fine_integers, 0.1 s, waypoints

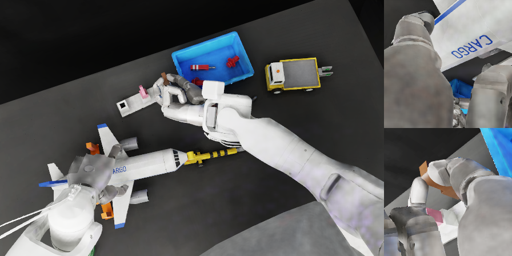R 579 16 102, 99 9 -12, 9 -100 0, 8, tips -37 -91 190, -35 -104 190, -19 -80 96, 0 -82 92, 20 -87 81. L 389 203 116, -2 -13 -99, 99 -14 0, 73, tips -53 61 200, -52 145 200, -17 78 100, 1 80 93, 21 83 84. Camera 256 60 998, 19 -7 -98, -35 -94 0
57901,1576,10229,-23079,-1081,-20449,759,-3723,-9062,19025,-3477,-10381,19008,-1922,-7976,9626,24,-8207,9241,2003,-8744,8091,38868,20282,11608,23045,20046,-1536,7272,-5300,6064,19986,-5216,14468,19954,-1679,7844,10012,114,7974,9284,2085,8252,8438

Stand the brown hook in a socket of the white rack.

57873,1528,9769,-23051,-1020,-20478,0,-3727,-9054,19031,-3476,-10375,19004,-1922,-7977,9625,23,-8207,9240,1996,-8753,8083,38864,20320,11534,23039,20045,-1454,7543,-5275,6143,19985,-5170,14366,19963,-1672,7836,10023,114,7974,9284,2085,8254,8437
